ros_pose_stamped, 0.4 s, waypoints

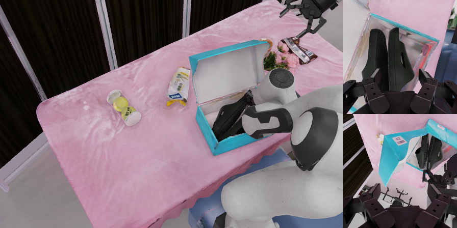R 414 -172 403, 15 70 -70, -93 -15 -35, 85. L 294 6 155, 24 -16 -96, -95 -26 -19, 68. Camera -154 637 1213, 48 -28 -84, -51 -86 0
right_pose: {position: {x: 0.4141, y: -0.1716, z: 0.4033}, orientation: {x: -0.741, y: 0.547, z: 0.162, w: 0.355}}
right_gripper: {position: 0.0847}
left_pose: {position: {x: 0.2940, y: 0.0059, z: 0.1546}, orientation: {x: -0.779, y: 0.610, z: -0.143, w: 0.012}}
left_gripper: {position: 0.0682}

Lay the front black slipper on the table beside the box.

right_pose: {position: {x: 0.4082, y: -0.1954, z: 0.4170}, orientation: {x: -0.658, y: 0.597, z: 0.193, w: 0.417}}
right_gripper: {position: 0.0848}
left_pose: {position: {x: 0.2956, y: 0.0004, z: 0.1508}, orientation: {x: -0.784, y: 0.606, z: -0.136, w: 0.004}}
